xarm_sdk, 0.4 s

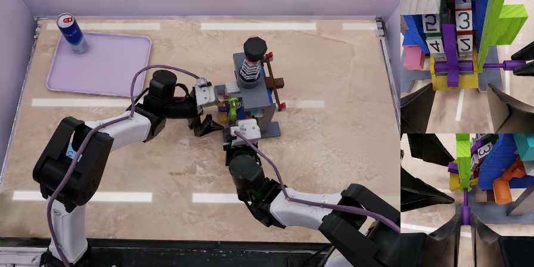R 327 -75 77, 95 15 -27, 15 -99 -1, 13. L 398 -35 58, 15 -94 -31, -99 -15 -2, 68. Camera 1 -10 907, 37 3 -93, 2 -100 -2
right.set_servo_cartesian([326.7, -75.0, 76.9, -178.1, -74.5, 7.1])
right.set_gripper_position(128)
left.set_servo_cartesian([398.0, -35.0, 58.4, -175.7, -71.7, -85.2])
left.set_gripper_position(675)

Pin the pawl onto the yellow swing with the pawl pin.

right.set_servo_cartesian([338.5, -69.9, 80.9, -176.9, -74.9, 6.4])
right.set_gripper_position(88)
left.set_servo_cartesian([395.7, -38.7, 62.0, -180.5, -71.4, -81.2])
